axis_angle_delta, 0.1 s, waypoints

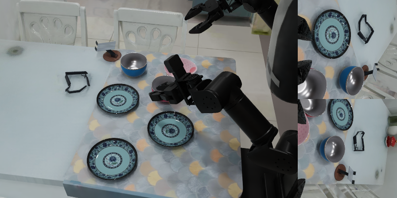R 376 -346 226, 80 19 -58, 26 -97 4, 92. L 462 -25 137, 64 -52 -57, -59 -81 7, 34. Camera 343 879 995, 11 -70 -70, -99 -15 0

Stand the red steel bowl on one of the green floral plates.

left position: 1.1 -4.8 -1.1; rotation: 0.36 0.71 -0.60 2.2; gripper: 3.4
